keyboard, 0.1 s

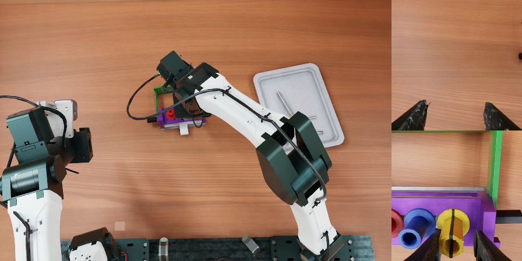R -18 827 343, -3 98 20, 99 0 13, 25. L -280 712 234, -3 82 57, 100 1 5, 45. Camera 892, -2 95 33, 100 2 0

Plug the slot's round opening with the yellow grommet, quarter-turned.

R> x2
